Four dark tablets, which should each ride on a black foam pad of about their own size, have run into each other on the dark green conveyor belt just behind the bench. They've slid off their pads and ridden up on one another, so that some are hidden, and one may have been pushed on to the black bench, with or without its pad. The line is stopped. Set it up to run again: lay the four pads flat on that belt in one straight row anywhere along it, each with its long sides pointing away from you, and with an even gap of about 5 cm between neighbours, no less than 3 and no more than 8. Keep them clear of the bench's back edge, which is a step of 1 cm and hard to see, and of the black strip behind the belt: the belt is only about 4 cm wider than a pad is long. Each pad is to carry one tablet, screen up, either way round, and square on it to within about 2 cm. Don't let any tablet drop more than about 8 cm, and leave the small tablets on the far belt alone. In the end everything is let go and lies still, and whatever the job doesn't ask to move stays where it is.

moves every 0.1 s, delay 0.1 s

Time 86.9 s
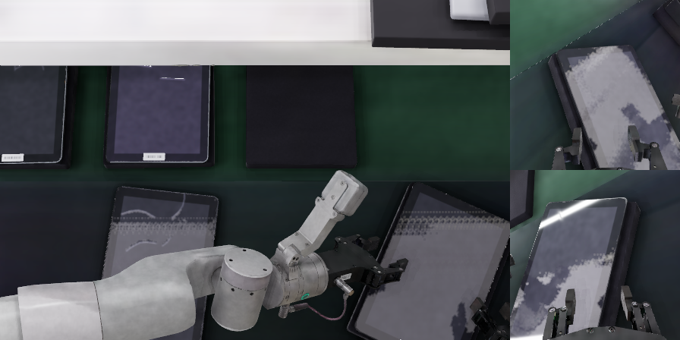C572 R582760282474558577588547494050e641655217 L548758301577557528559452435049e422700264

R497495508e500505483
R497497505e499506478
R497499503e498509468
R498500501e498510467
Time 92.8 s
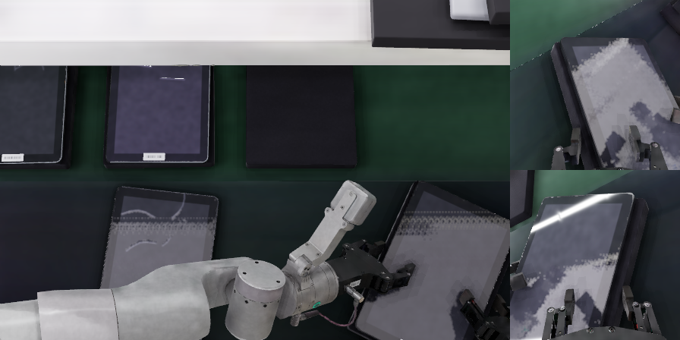C572 R580763285474558577588546495052e641661216 L551763301576557532562454436052e426704264

R497486521502496501500 L508486511500499498500
R499487527502496501500 L509488515500498498500
R500488533503495501500 L509490520500497498500
R500489537503494501500 L509491523500496499500
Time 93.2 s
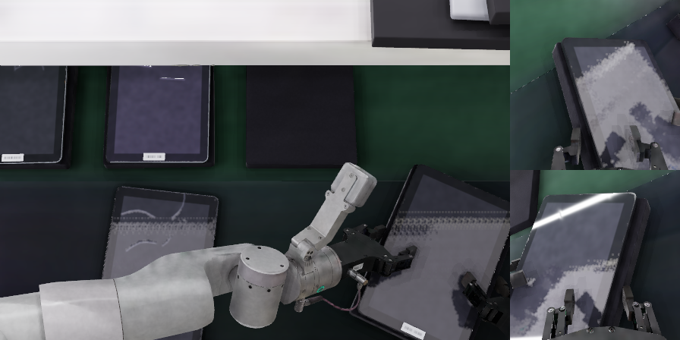C572 R580761293471558576589546498052e641659215 L551760308574557535564454439052e428703266

R500490539502493501500 L509492525500496499500
R500490541502493501500 L509492526500496498500
R498491529502495501500 L508493517500497498500
R498492529502495501500 L509494517500497499500
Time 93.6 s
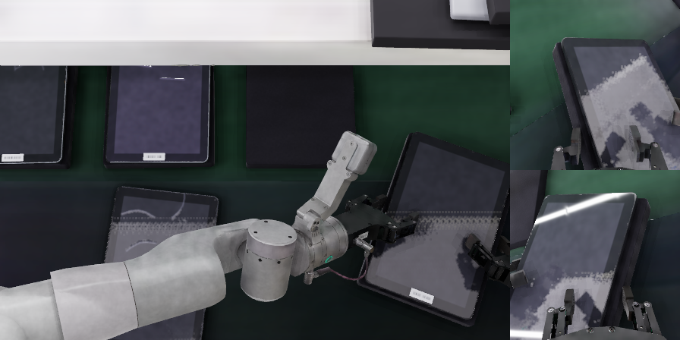C572 R582759306465558574588547505052e641661217 L552759319571557540569454444052e432703268

R498494534502494501500 L510496522500496499500
R498492533503495501500 L509494521500497498500
R497493532502495501500 L509495521500497498500
R497494535501494501500 L510495524500496499500
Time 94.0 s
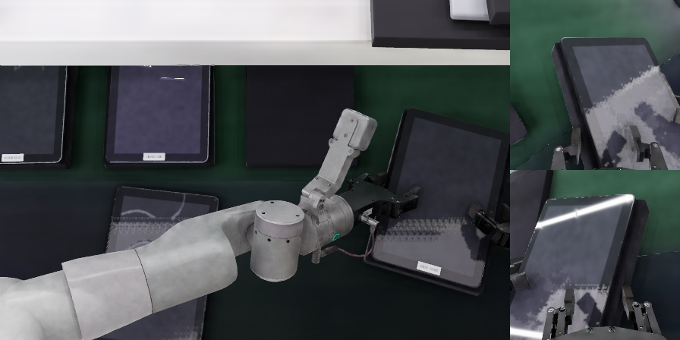C572 R584758318461557572588547511052e641662223 L553759328569557545572454449052e436703270

R497494532501494501500 L509493522500497499500
R497495533501494501500 L509494522500497498500
R498496536501494501500 L510495525500496498500
R497495533502494501500 L510495522501496498500
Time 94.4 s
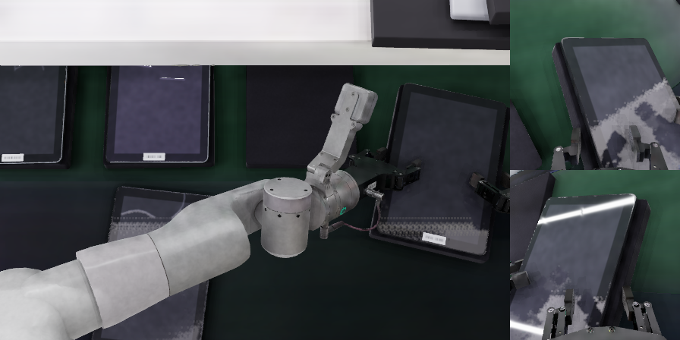C572 R586758330455558568587547517052e639664231 L554759338565558549576454454052e441703272

R497496533502494501500 L510495522501496498500
R497498536501494501500 L511497525500496499500
R496497531501495501500 L510495522500497499500
R496498530501495501500 L510496521500497498500
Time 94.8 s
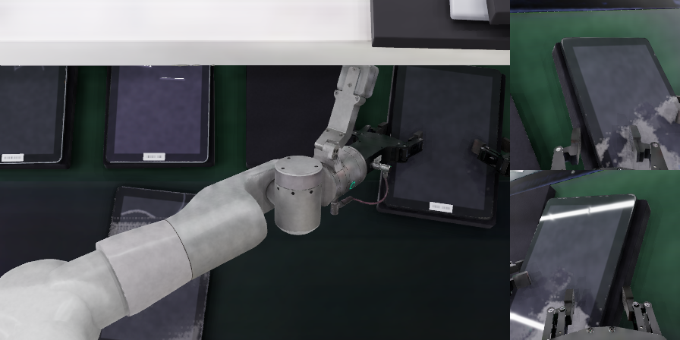C572 R587759343451557566585546524052e636667241 L555760349562558554579454459052e449702274

R497500534501494502500 L511498524500496498500
R495499527501496502500 L510496518501497498500
R495502525500496501500 L509497518501498498500
R495505529500494501500 L510501522500497499500
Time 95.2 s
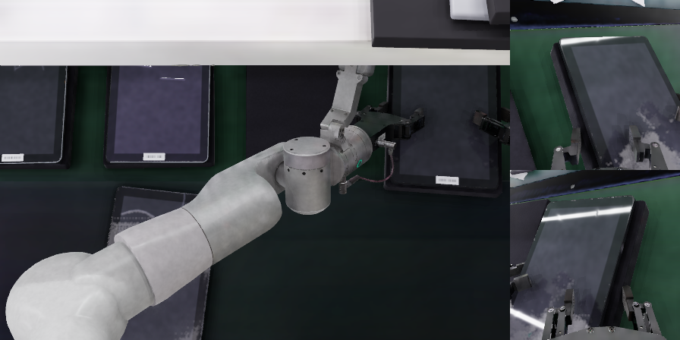C572 R588759353447556564584546528052e632669250 L556761357559557557581454463052e455701275

R495507531501495501500 L510502523500496499500
R495509526500496501500 L510505520500497499500
R494512517500497501500 L509507512
R493513511500498501500 L508507507501499499500
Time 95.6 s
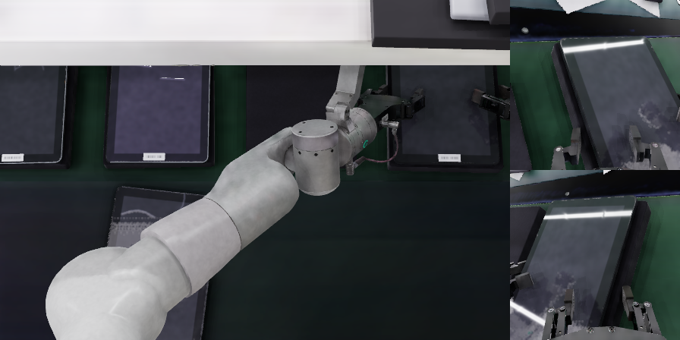C572 R590762365443557560582546534052e623675261 L558765367555558560583454468052e466700276

R492511504 L507506502
R492508501 L507504498
R493505501 L506501498
R494503501 L506500498
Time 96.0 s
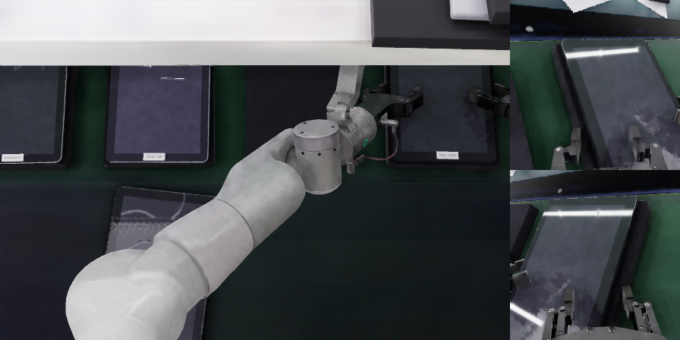C572 R590767366443558559582546534052e619679264 L558768369555557561583454469052e470700275

R495501501 L503500497
R497500500 L501499497
R502499500 L497498497
R507498500 L493497498
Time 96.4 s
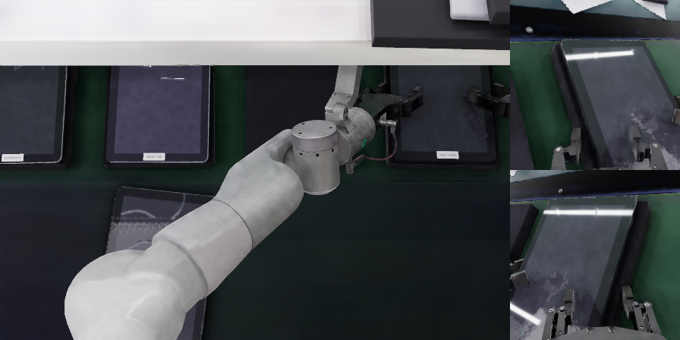C572 R590767367442557558581547535052e619679265 L557768368555557561583453469052e469700275

R508487501 L495486499
R508477501 L496477500
R508482502 L497483503
R507493501 L497495503
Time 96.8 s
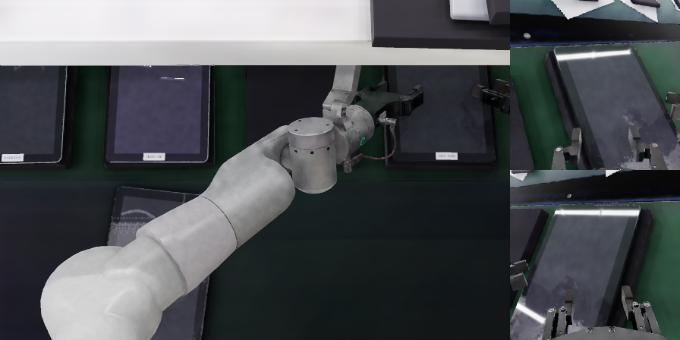C572 R590761367441556558580548536051e621677264 L557762367556556561582453468051e464700276

R506501500 L496501502
R506502500 L496502502
R506502500 L496502502
R506502500 L497501501
R505502500 L497501501
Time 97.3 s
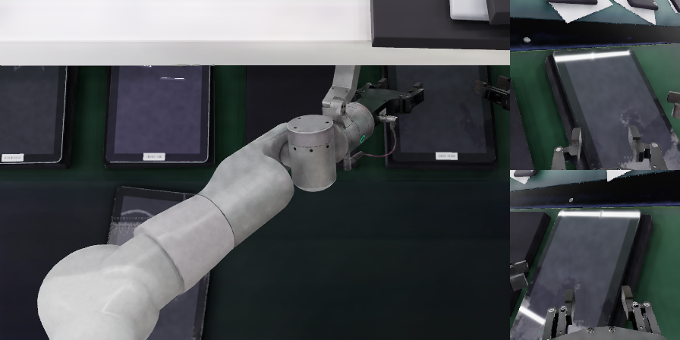C572 R590760367441556558580548536051e621676264 L556761367556556561582453468051e463700277

R504502500
R503501499
R502501499
hold
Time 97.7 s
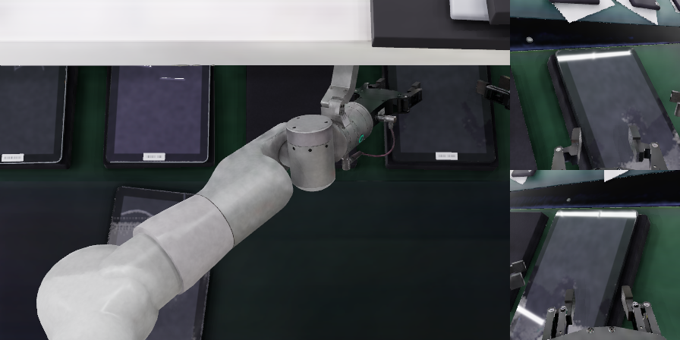C572 R591760367441556558581547536051e622675263 L556761368556556561582453468051e462700277

hold
R490493492500500500484 L488495493500500500484
R479486485499501500484 L476490486500500501483
R471480486500500501490 L472490485500500501489
R468484486 L475493483500500501500
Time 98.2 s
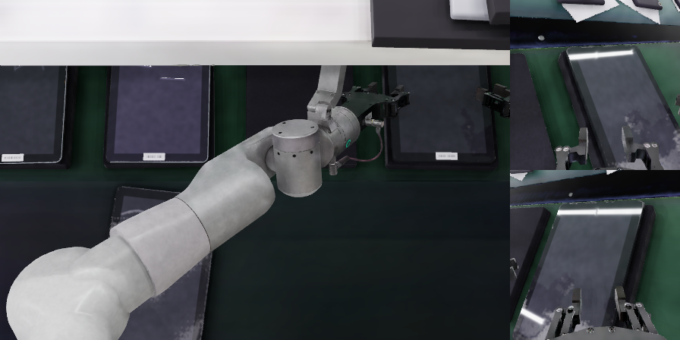C572 R588759363443558559582547533036e626672259 L549759364555557561583454468036e453700276

R465490484 L473497481
R462493481500499500500 L471498481500500501500
R475495489 L482499489
R475495489 L483500489500500501500
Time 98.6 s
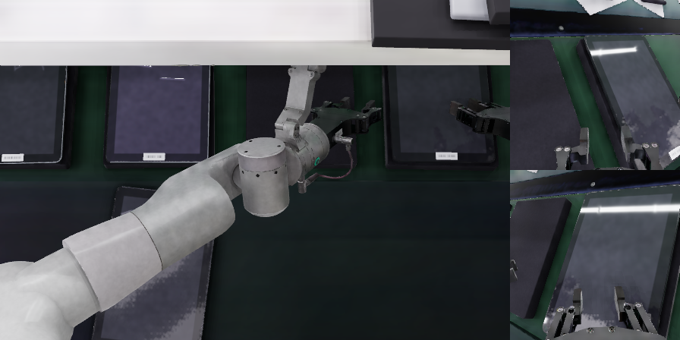C572 R577757356444558559582547532035e630669255 L539757358554558561584455468035e439700273

R470497485500500500500 L477500484
R462497480 L469501482500500502500
R474496489 L482501488
R475497488500500501500 L483501488
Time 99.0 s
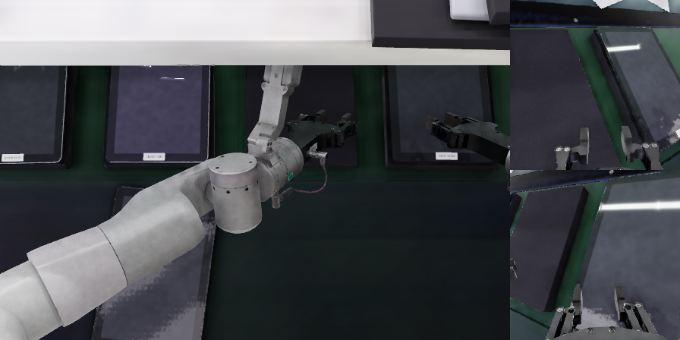C572 R567757350445559559583546532035e631668253 L529757352553559561584457469035e429700269

R469498484 L477501483500500501500
R461498479499499501500 L469503482
R475498487 L483502488
R475498487 L482502488500500502500
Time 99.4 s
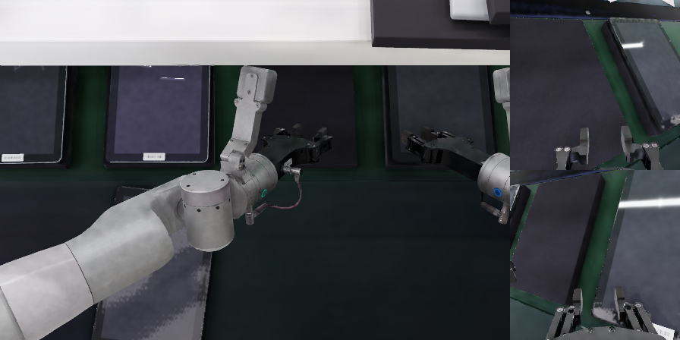C572 R558757344446560559584546530035e631668252 L520757346552560561585458469035e420698264

R469499483500500500500 L477501483
R461500478 L469503482500500502500
R472499486 L482502488
R473499486500500501500 L483502488
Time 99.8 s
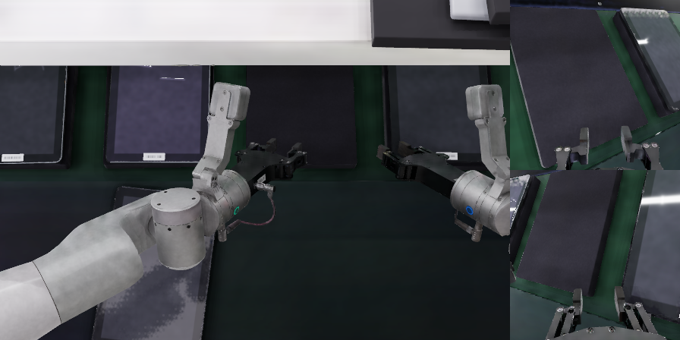C572 R549757338447560560584545529035e630669253 L511757341551561561586460469035e412696259

R469499483 L477501483500500501500
R459500476499499501500 L469504481
R473499485 L483502489
R472499485 L482503488500500502500
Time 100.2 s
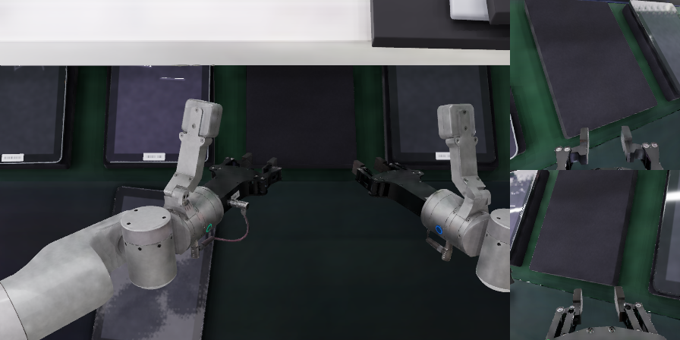C572 R540757332449561561585545527035e628671256 L502757335550561561587461469035e405692253

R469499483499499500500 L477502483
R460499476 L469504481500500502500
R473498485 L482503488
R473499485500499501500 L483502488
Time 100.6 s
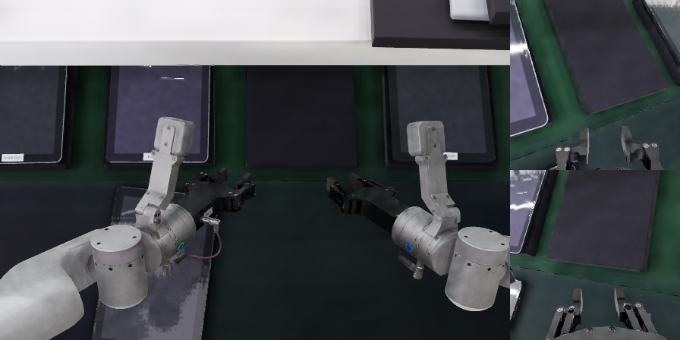C572 R530758326449562560586545526035e625673259 L492758329548562562588463469035e399688246

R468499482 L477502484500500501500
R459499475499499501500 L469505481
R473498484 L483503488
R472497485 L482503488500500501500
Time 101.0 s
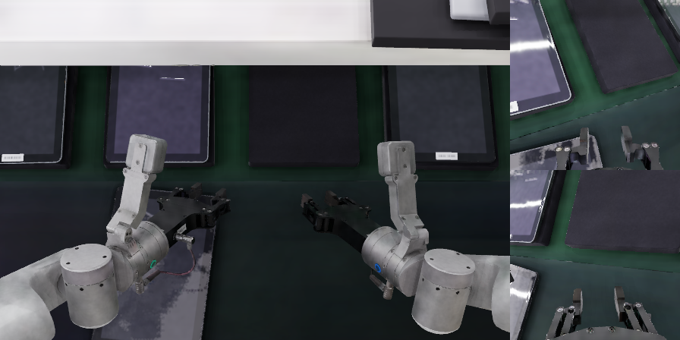C572 R521759320451563560587544524035e620677264 L483759324547563562588464469035e394684240

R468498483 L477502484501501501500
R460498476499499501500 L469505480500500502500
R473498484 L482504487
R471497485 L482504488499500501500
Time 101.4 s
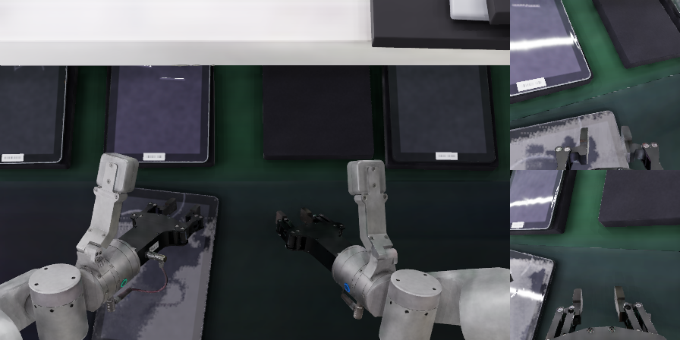C572 R512760314452564560587543523035e614681269 L474760318546563562589466469035e390678233

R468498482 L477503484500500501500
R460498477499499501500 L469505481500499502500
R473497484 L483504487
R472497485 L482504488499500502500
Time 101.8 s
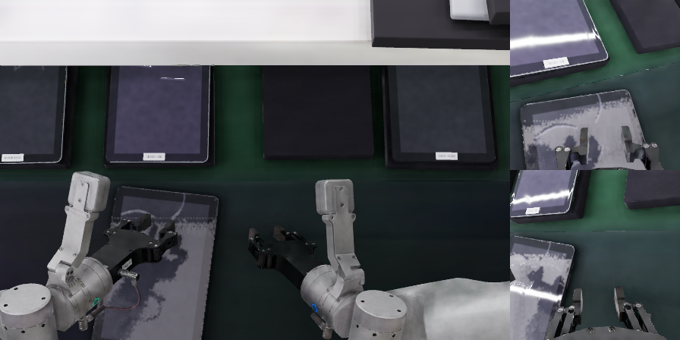C572 R502761307453565560588543522035e606685273 L465761312545564562589467469035e388673226

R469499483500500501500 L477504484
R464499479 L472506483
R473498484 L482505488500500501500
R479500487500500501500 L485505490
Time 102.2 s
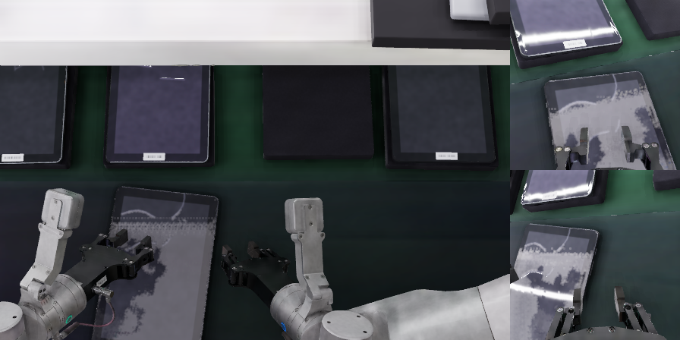C572 R493762302454565560588543521035e597690276 L456762307544565562590468469035e386668221

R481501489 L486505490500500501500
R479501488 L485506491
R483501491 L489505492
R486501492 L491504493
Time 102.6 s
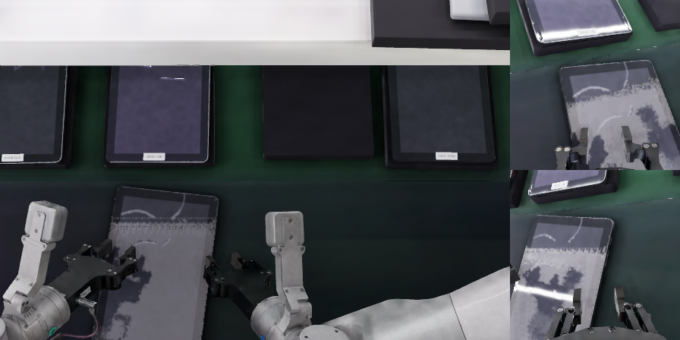C572 R487763298454565561588543520035e590693277 L451763304544565562590469469035e386665219

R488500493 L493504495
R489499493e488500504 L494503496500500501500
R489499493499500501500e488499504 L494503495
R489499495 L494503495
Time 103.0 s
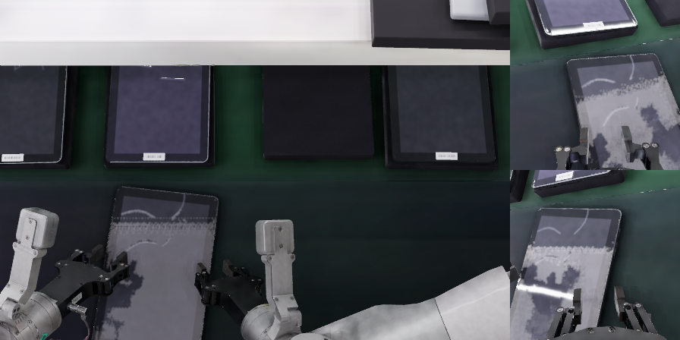C572 R484765296455566560588543520035e587695277 L448764302543565562590470469035e386664218

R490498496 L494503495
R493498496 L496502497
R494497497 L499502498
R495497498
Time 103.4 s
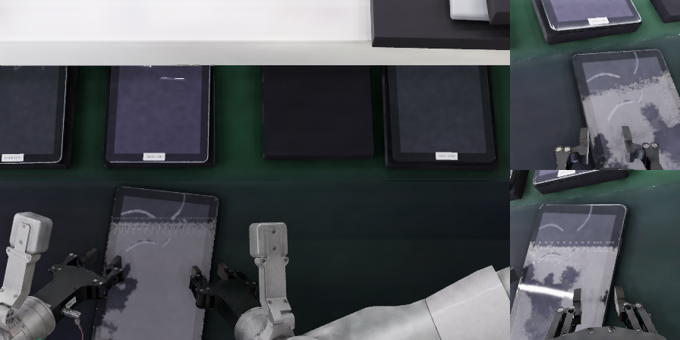C572 R483765295455566560588543519035e584695278 L446765301543566562590470469035e386663217

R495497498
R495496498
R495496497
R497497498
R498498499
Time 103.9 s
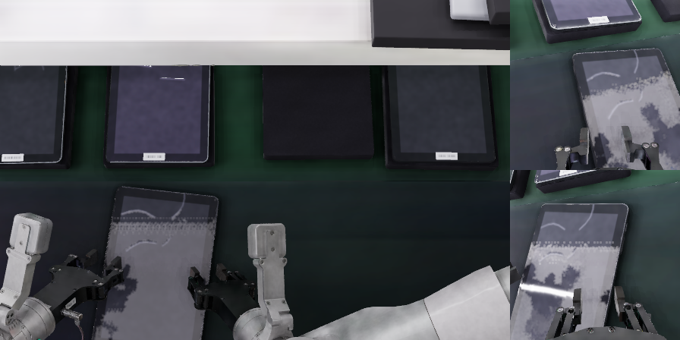C572 R482765295455566560588543520035e584695278 L446765301543566562590470469035e386663217

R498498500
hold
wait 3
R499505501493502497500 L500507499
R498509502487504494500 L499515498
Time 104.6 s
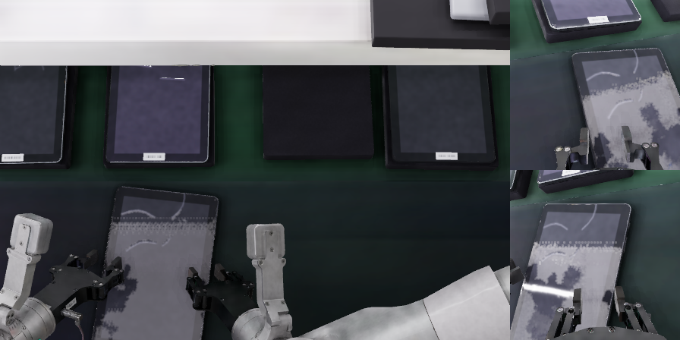C572 R481765294455568558588543518035e583695278 L446766301543566562590470469035e386663217

R497508506486505494500 L500511497
R497509506485505495500 L500504498
R497508505491503497500 L501503500
R497506504e493498503 L502506500
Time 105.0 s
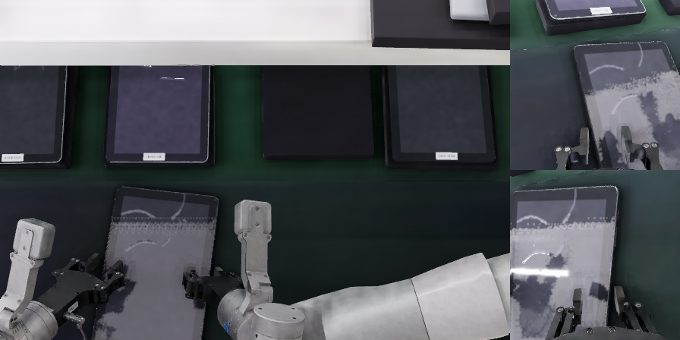C572 R480769296464581546592538505035e580695279 L446769300543566562590470469035e386666219

R494506500e490498503 L507504499
R490502502 L511501499
R493501501 L509500499
R494500500 L507499498
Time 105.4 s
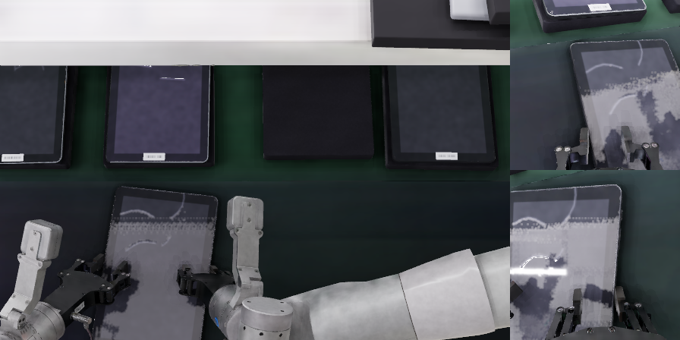C572 R479771296466582545593537503035e577695279 L448771300542566562591471470035e386667220

R493499500 L508499498
R493495500 L508495498
R494491500 L509491498
R494487500 L509486498
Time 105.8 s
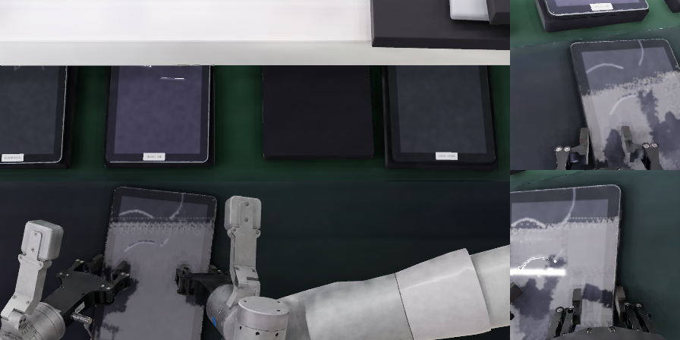C572 R478771296467583545593536503036e577694279 L447771300541567562591472470035e386667220

R494483501 L508483500
R494487501 L509488501
R495492501 L509493501
R495495501 L510495500
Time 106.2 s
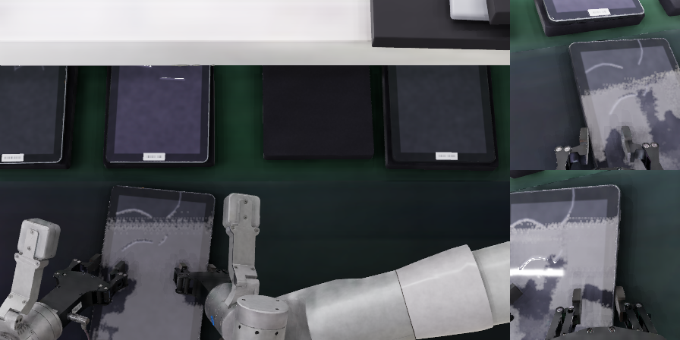C572 R478767296467583545593536503036e577693280 L447767299541567562591472471035e386664218

R495495501 L510495500
R495495501 L510495500
R495495501 L509495500
R495495501 L509495500
R495495501 L510495500
R495495501 L510495500
R496496501 L509496500
R496496500 L509496500
R496496500 L509496500
R495496500 L509496499
R495496500 L509496499
R496496500 L509496500
R495496500 L509497500
R495496500 L509497499
R495496500 L509497499
R495496500 L508497500
R497490502 L510490501
R498484503 L511484502500501499500
R502480509 L515480508
R506480514 L519480512501500498500
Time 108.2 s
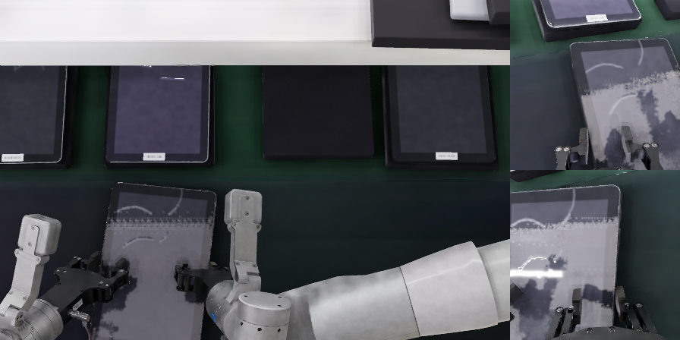C572 R479764297467583544593536503036e578691281 L448764300540568562592472471036e386663217

R511481521502499502500 L524481518
R514484525501498502500 L527484521
R518487528 L531486525501501498500
R520488530501499501500 L532488526
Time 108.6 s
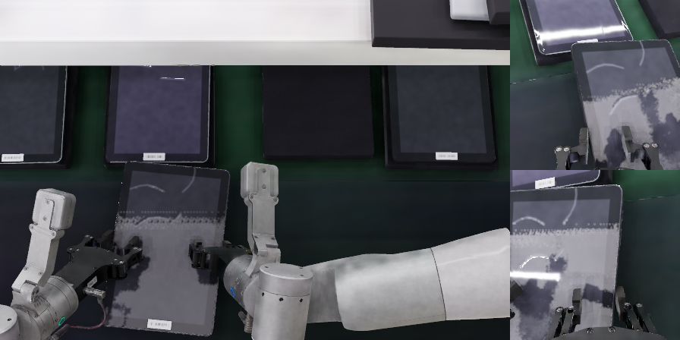C572 R484759303466583544593536504036e585687281 L453759307539567563592473473036e386665219

R512491520 L525491517501501498500
R511492522 L524493517
R515493525501498502500 L527494521500500498500
R514493524e518502492 L527493520
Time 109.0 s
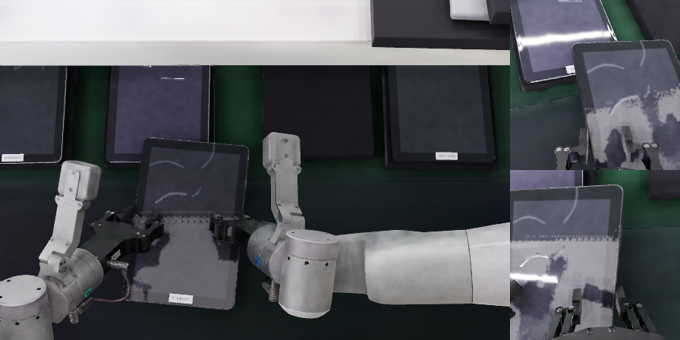C572 R492757313465583543593536506036e593683280 L461757317537567564593473474036e388672227

R515494524e516505491 L527494520501501498500
R516497525500499502500 L529496523500500498500
R516497524 L529495521
R516497524500499501500 L529495522
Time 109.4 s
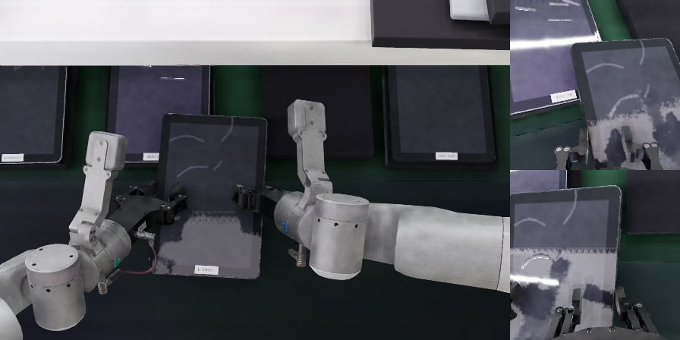C572 R500756324464583544593536507036e600683277 L469757326536567564593473476036e391679236

R517497526500498501500 L530496524501500498500
R516496525e510502493 L529495523
R516497525501499502500e509504493 L529496522
R517500525500498502500 L530498524500500498500
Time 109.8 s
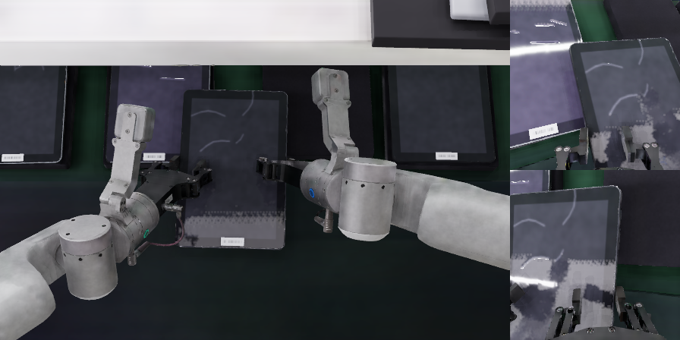C572 R508756334464582543593536509036e604681276 L477757336536567565593472477036e397685245

R516501523 L529497522
R515499524 L529496523
R516499526500498502500 L529498525501500498500
R514498523 L527497521
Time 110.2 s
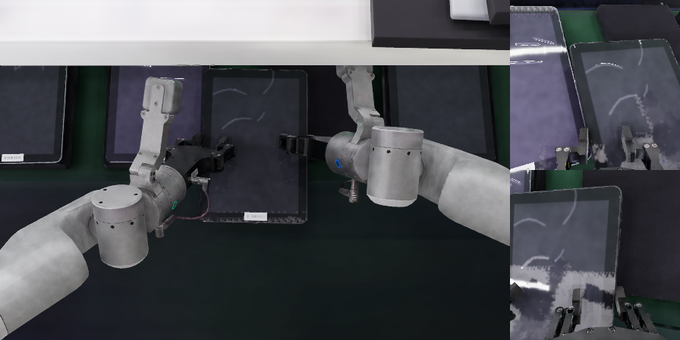C572 R516758344463583542593536511036e606681275 L485758345535567566594472479036e404690254

R515499523e500502499 L528498521500500498500
R515500525500498501500e498502500 L529499525
R512501520 L525498520
R511502519500498501500 L524498520501500499500
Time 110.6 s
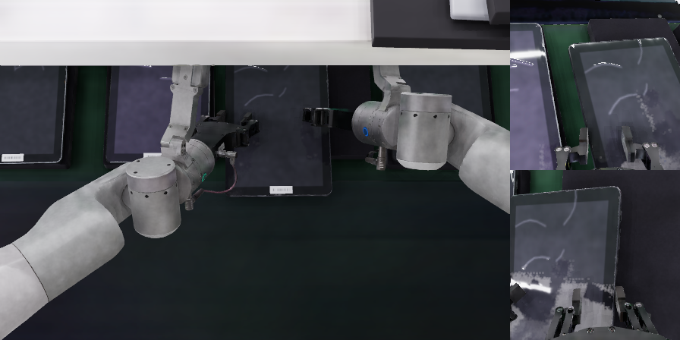C572 R525759354462583542592536512036e606680275 L494760355534567566594472480036e413693262

R513502524500498502500 L526501524501499499500
R510502517 L523499516
R508502515500499501500 L521499515
R509504519500497501500 L522501521500499499500
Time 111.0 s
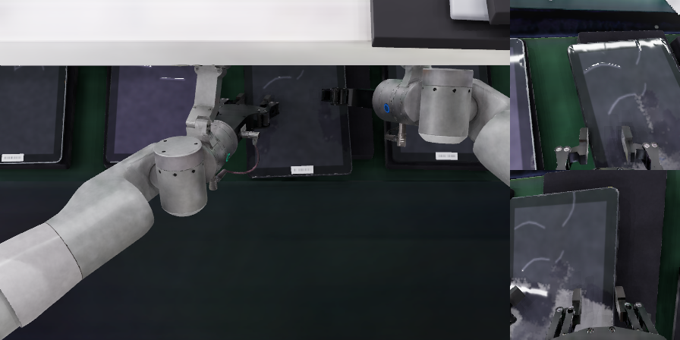C572 R531760363461582541592537513036e605680276 L501761362533567567594472481036e422695268

R512505521 L526501521
R510506519 L524502518
R505507513 L518504514
R502507509500498501500 L515505510
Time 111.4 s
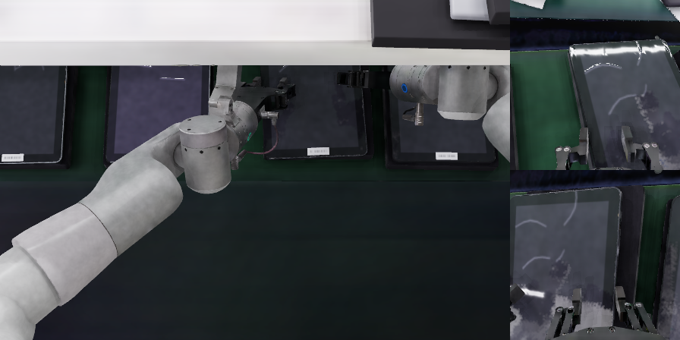C572 R538763371461582541592536515036e601680278 L507764370532567567594472483036e431697272

R497507503 L510505505
R494506500 L508503501
R493505498 L505502500
R494504497 L505502499
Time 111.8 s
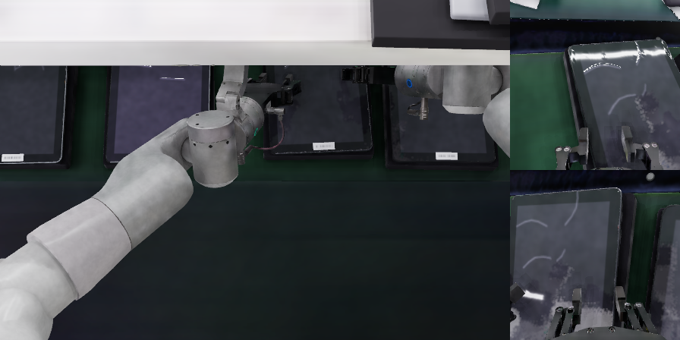C572 R540765373461582541592536516036e598681279 L509766373532567567594472483036e435697274

R496503497 L503501499
R498502497 L500500498
R503501497 L496499498
R507501497 L492499498
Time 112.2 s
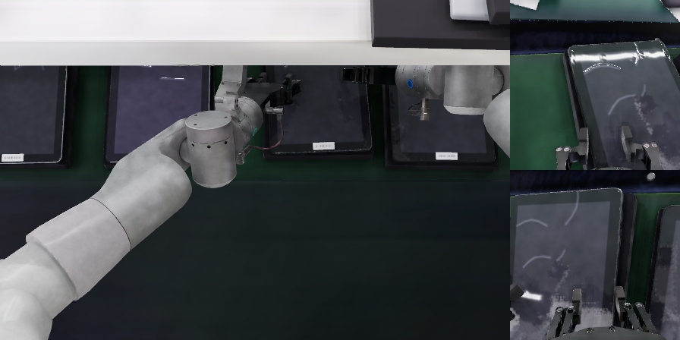C572 R540765373460582541591537516036e599681279 L509766373533566567594471482036e435697273

R507494499499507500534 L493499500
R506489500500515498535 L494501501
R502485501501517498523 L496501501
R501487499500516499506 L496501501
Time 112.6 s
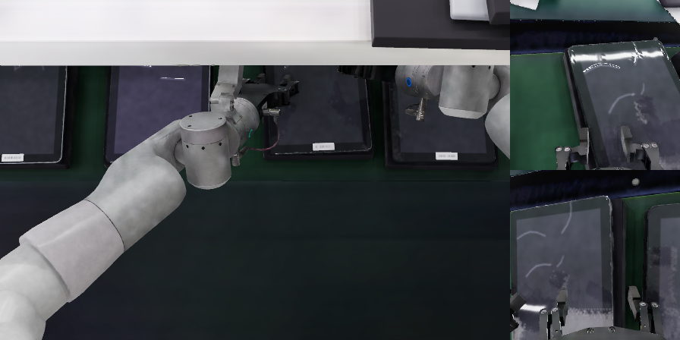C572 R541761374466582547593536504067e601681277 L508766372534566567594471481035e433697273

R500487500500516499500 L496501501
R501488501500517499500 L496501501
R498495503500517499500 L496501501
R496503504500516499500 L498500501
